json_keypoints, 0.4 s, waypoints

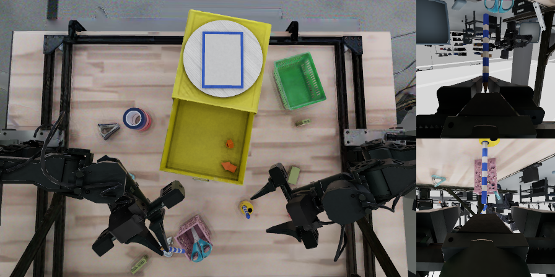R -133 -136 151, -39 82 -43, -91 -42 2, 78. L -176 86 237, -82 -55 -16, 56 -83 -1, 8. Camera 1 3 699, 8 -2 -100, 0 -100 2
{"right": {"points": [-86.6, -233.5, 201.9, -88.8, -114.9, 149.7, -177.7, -156.4, 151.4]}, "left": {"points": [-77.4, 152.0, 256.1, -168.1, 74.5, 237.1, -183.7, 97.7, 237.4]}}

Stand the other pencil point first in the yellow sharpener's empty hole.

{"right": {"points": [-86.6, -233.4, 202.0, -88.4, -114.7, 149.5, -178.1, -156.6, 151.3]}, "left": {"points": [-86.6, 108.6, 284.1, -168.0, 23.0, 260.5, -179.1, 37.9, 253.0]}}
